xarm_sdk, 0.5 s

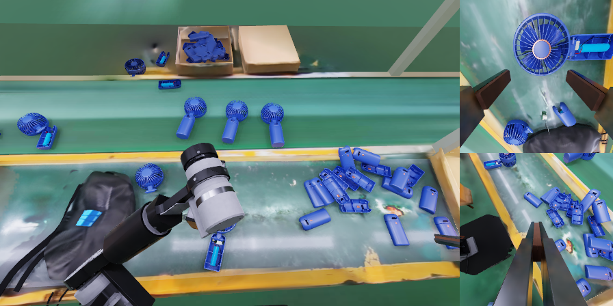R 372 -297 195, 32 55 -77, 87 -50 0, 0. L 476 195 82, 0 -1 -100, -97 26 0, 73. Camera 322 163 659, 50 -3 -87, -3 -100 2
right.set_servo_cartesian([371.7, -296.9, 194.9, 179.8, -39.6, 60.2])
right.set_gripper_position(0)
left.set_servo_cartesian([476.5, 195.2, 81.9, -179.9, -0.8, -105.0])
left.set_gripper_position(844)

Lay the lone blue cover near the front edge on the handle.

right.set_servo_cartesian([371.2, -295.4, 195.2, 180.0, -39.9, 60.2])
left.set_servo_cartesian([472.5, -3.6, 55.7, -177.2, -15.8, -84.0])
left.set_gripper_position(850)
